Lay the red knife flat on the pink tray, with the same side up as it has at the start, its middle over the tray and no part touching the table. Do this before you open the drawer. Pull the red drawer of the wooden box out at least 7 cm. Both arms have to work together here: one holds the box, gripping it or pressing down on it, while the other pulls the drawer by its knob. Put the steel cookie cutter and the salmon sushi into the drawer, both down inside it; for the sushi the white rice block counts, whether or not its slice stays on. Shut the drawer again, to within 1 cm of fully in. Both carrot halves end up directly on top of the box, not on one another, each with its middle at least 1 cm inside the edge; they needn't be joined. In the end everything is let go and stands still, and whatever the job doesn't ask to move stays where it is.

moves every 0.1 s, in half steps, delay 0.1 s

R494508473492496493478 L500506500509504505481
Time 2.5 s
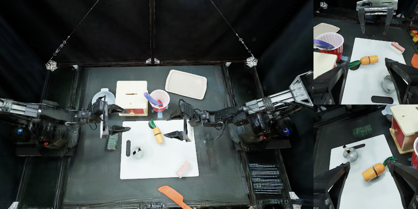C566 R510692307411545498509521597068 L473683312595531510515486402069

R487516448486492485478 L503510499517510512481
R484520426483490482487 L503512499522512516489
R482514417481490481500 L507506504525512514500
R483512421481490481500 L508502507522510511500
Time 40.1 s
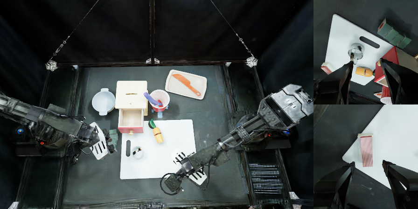C566 R533712268499600499430500571049 L456697287529595493451522584050

R501506496
R501504498
hold
hold
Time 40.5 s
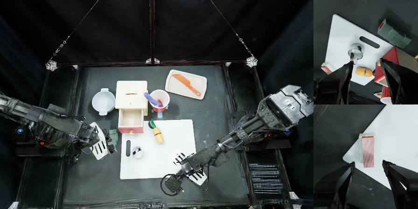C566 R533713268500600499429500571049 L456697287529595493451522584050

hold
R500516500500502500510 L502498501500500500495
R500532500500502500510 L500500500500500500495
R502528501500502500506
R501530503
R501528503
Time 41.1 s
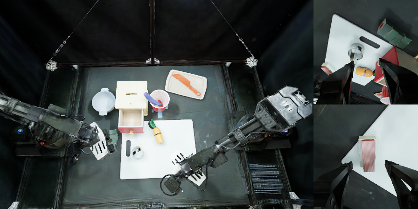C566 R533717267499600499429500571059 L456697287529595493451521584046

R501530503
R501524503
R501520503
R501518503
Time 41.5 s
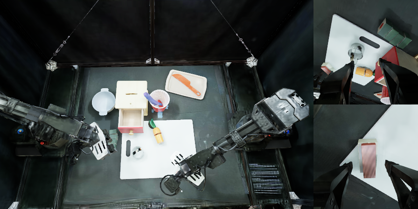C566 R533721267499600499429500571059 L456697287529595493451522584046

R503518503
R503518503
R501518503
R503514503
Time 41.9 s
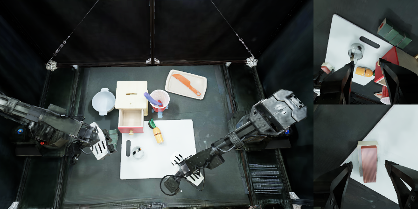C566 R533724267499600499429500571059 L456697287529595493451522584046

R501506503
R501502503
hold
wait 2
R501500503502500501460
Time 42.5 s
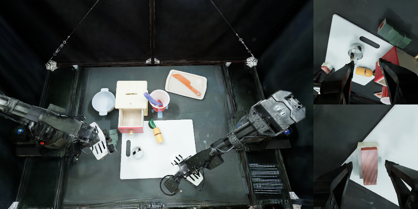C566 R533725267499600499429500571059 L456697287529595493451522584046

R501500503500500500460
R502500501500500500460
R502500501500500500466
R502500501500500500466
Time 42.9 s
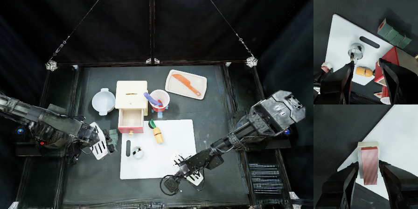C566 R533725267499600499429500571035 L456697287529595493451522584046

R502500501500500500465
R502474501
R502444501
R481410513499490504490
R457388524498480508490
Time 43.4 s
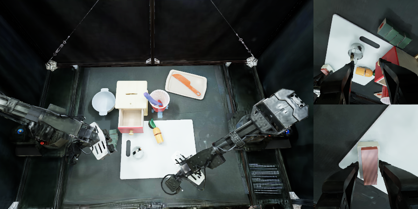C566 R534721268502600500428501570035 L456697287529595493451522584046

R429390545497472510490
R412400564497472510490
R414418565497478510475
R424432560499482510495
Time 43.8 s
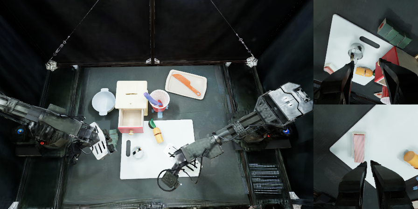C566 R525706276499600500418499557003 L456697287529595493451522584046

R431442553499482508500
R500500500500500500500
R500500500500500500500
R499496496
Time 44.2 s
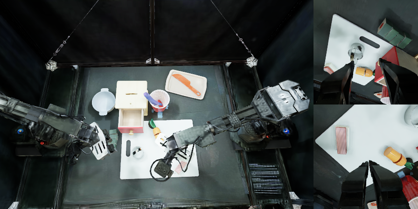C566 R519700282498600500414498552000 L456697287529595493451522584046

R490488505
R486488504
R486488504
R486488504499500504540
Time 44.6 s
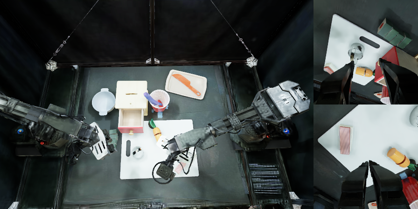C566 R520701281499600500413499550000 L456697287529595493451522584046

R486488504499500504540
R489490503499500504540
R494494500499500502529
R496496501499500502516
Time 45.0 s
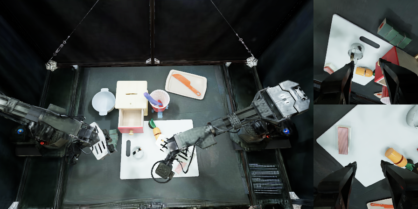C566 R518700282497600500413498550048 L456697287529595493451522584046

R498498499500500500506
hold
hold
hold
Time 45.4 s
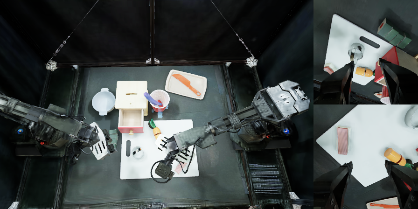C566 R518699282497600500413498550059 L456697287529595493451522584046

R514512490500504500500
R526522477500510500500
R545536464501516498500
R558542451499518497500
R555542452499514497500
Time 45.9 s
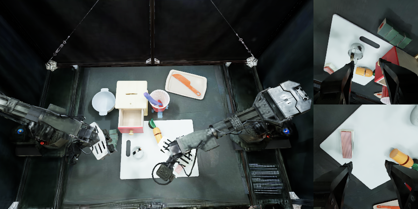C566 R521703279497600499418498557059 L456697287529595493451522584046

R543550463499516497500
R536558474501516498500
R528554484501514498500
R520554490501506496500
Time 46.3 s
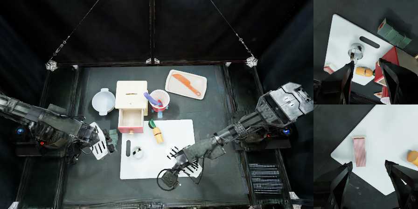C566 R527710273496600498424498565059 L456697287529595493451522584046

R516552497
R513548498
R513534498
R513530498
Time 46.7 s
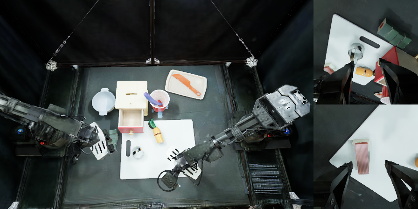C566 R528717272496600498425498566059 L456697287529595493451522584046

R513528498
R513530498
R515530499
R515530499
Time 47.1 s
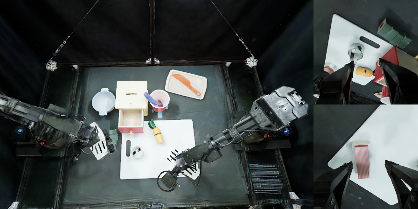C566 R528720272496600498425498566059 L456697287529595493451522584046

R515528499
R513522498
R515516499
R515514499
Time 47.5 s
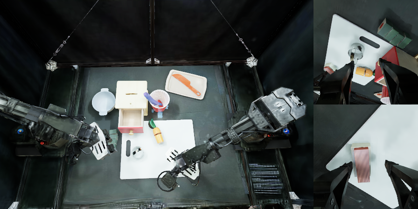C566 R528722272496600498425498566059 L456697287529595493451522584046

R515512499
R513512498
R513512498
R511510499
R506506500
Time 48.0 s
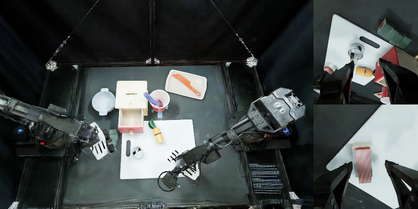C566 R529723272497600499425499566059 L456697287529595493451522584046

R504502501
hold
hold
hold
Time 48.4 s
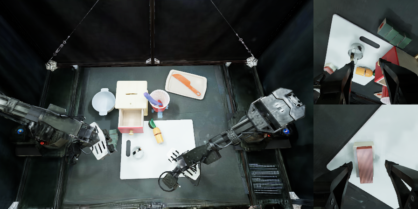C566 R529724272498600499425499566059 L456697287529595493451522584046

hold
R503502499
R508506496501500498500
R512510495
R509508497
R505504497
hold
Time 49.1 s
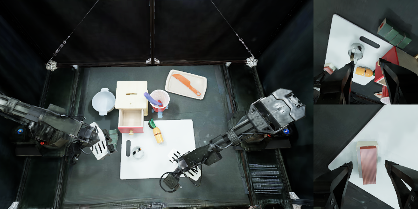C566 R531725271498600499425499566059 L456697287529595493451522584046

hold
hold
R502502501501502498460
R502502501501502498460
R500500500501500498460
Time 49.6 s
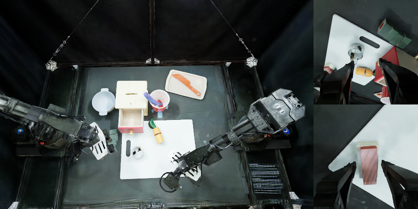C566 R531726271499600499425500566040 L456697287529595493451522584046

R500500500500500500466
R498500499500500500466
R498500499500500500466
R498472499
R498444499
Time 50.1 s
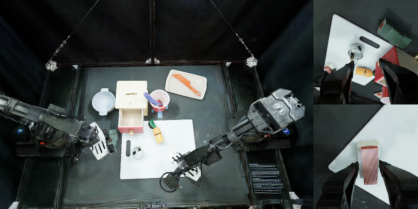C566 R531726271500600500425500566035 L456697287529595493451522584046

R480410510499490504490
R460388521498480508490
R438390543497474510490
R422398561497476510490
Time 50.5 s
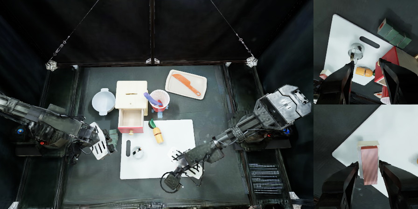C566 R529713273500600500419500559035 L456697287529595493451522584046

R411410575499476510490
R408416578499476510490
R417432570499478510490
R428446561499482508490
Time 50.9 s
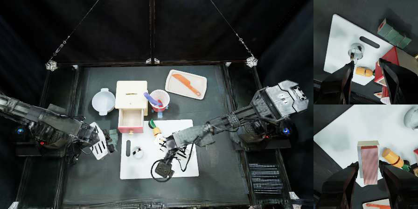C566 R515699285496600500411497545035 L456697287529595492451522584046

R432452554500482506490
R455466536501490504490
R454470540500490506490
R445468548500486506490
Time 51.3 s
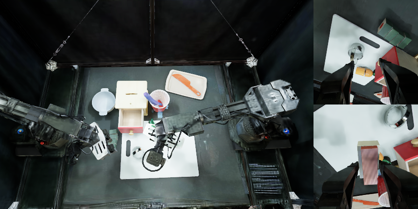C566 R506693293495600500407495536035 L456697287529595492451522584046

R436464557500484506490
R453472544498492506490
R453476544498490506490
R446478546500486506490
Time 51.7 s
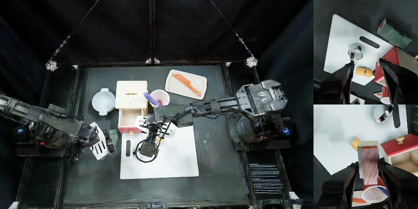C566 R498690300493600500404494528035 L456697287529595492451522584046

R434478555500482506490
R454480546500490506490
R454486546500490506490
R444488549499486508490
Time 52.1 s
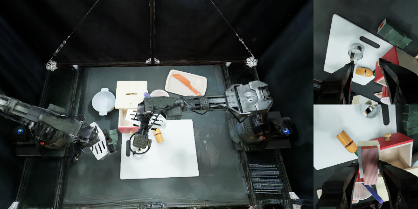C566 R489688308492600499402492518035 L456697287529595492451522584046

R434490557499484508490
R453488548500492506490
R458496545500492506490
R458502541500488506490
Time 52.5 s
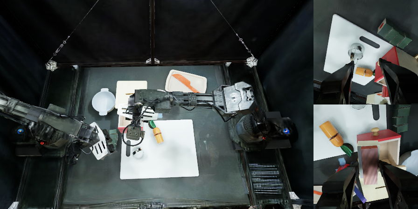C566 R480690315491600499401491510035 L456697287529595492451522584046

R456504539502488507490
R462502540502492507490
R470496535500494506490
R479498525500494506490
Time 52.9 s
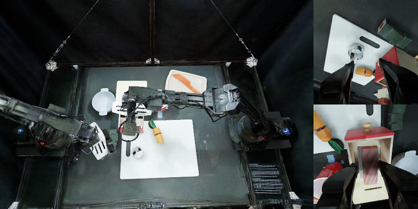C566 R474693320490599499401490503035 L456697287529595492451522584046

R486500519500496506490
R488498513500496506490
R492500512
R493500515
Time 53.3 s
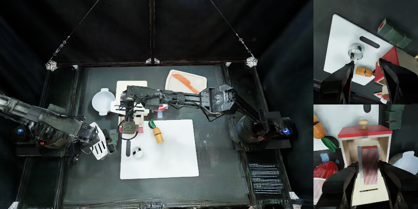C566 R472696321489599499401489499035 L456697287529595492451522584046

R494502513501498504490
R495504515
R498500514
R500494513
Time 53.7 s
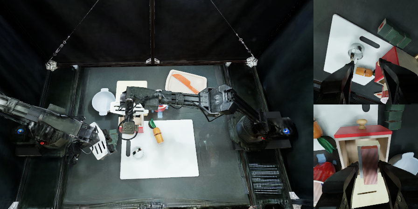C566 R470698322488599499401488498035 L456697287529595492451522584046

R501492511
R501490511
R499488510
R499488510
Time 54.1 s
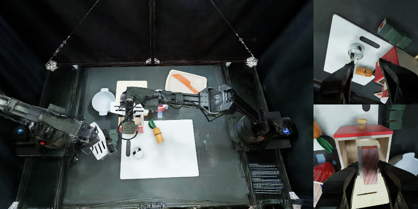C566 R470699322488599499401488498035 L456697287529595492451522584046

R498488506
R499488502
R498488499
R498490499
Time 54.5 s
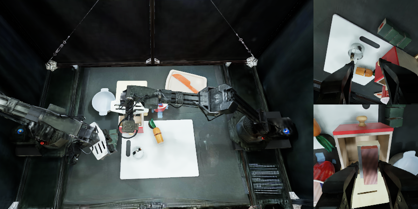C566 R470699323488599499401488498035 L456697287529595492451522584046

R498490499
R498490499
R498492499
R498494499
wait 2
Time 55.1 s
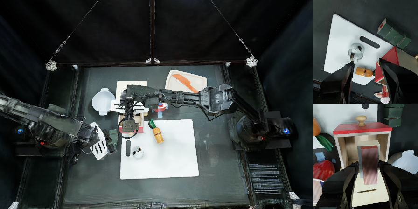C566 R470698323487599499401487498035 L456697287529595492451522584046

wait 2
R500518500
R498534499
R500550500
R500556500
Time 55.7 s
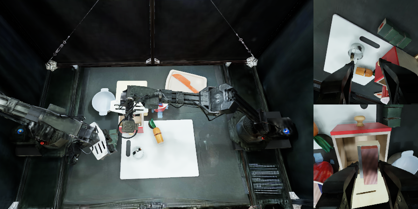C566 R470700324486599499401486498035 L456697287529595492451522584046

R502564501
R500570500
R503576499
R504576499
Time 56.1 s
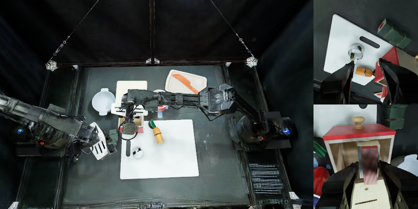C566 R468706324484599500401484498035 L456697287529595492451522584046

R506572500498498493490
R506556500
R508552501
R508552502500502494490
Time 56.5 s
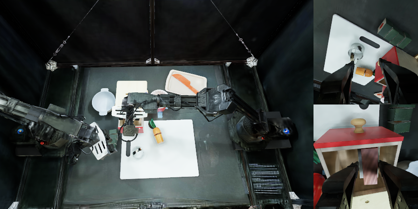C566 R468712323484599499401484497035 L456697287529595492451522584046

R510552503500502494490
R510550503500502494490
R510550503500500494490
R510550503500500494490
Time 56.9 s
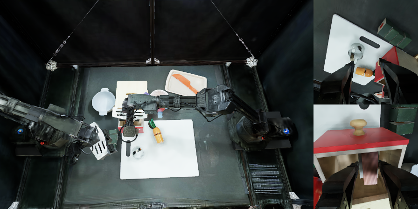C566 R467716323483599499401483497035 L456697287529595492451522584046

R510548503500502494490
R510540503500502494490
R510536501500500494490
R512532502500500494490
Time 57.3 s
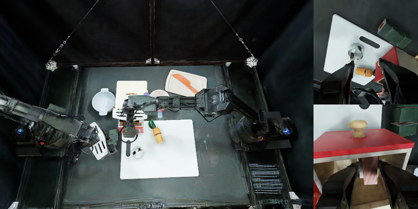C566 R467718323483599499401483497035 L456697287529595492451522584046

R512532502501502492490
R512532502501502492490
R510530503500500494490
R506518502
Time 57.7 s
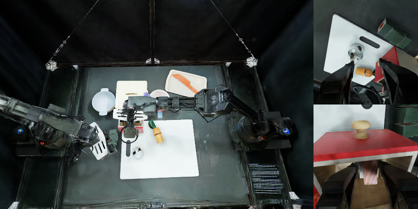C566 R468720323485599499401485497035 L456697287529595492451522584046

R506514502
R504510499
R500504500
hold
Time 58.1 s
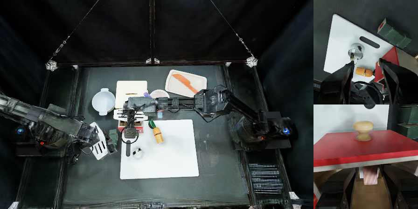C566 R468722323486599499401486497035 L456697287529595492451522584046

hold
hold
hold
R500498500500500500514
R500498500500500500511
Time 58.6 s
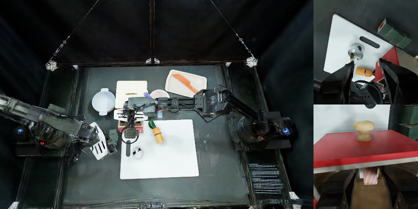C566 R469722324486599499401486497035 L456697287529595492451522584046

R500498500500500500509
hold
hold
hold
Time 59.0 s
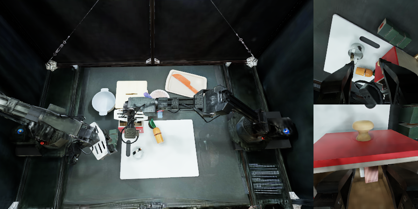C566 R469722324486599499401486497045 L456697287529595492451522584046

R502486501499500496500
R504472501501500490500
R504464499500500487500
R503462499500500487500
R503476499501500492500
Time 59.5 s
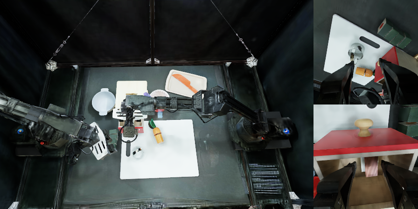C566 R470718324492600499400492497045 L456697287529595492451522584046

R499488497
R499496497
hold
hold
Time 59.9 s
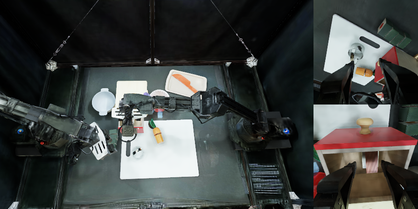C566 R470716324495600499400495497045 L456697287529595492451522584046

R498498499501500503460
R498500499502500501460
R499498497500500500469
R501498498500500500489
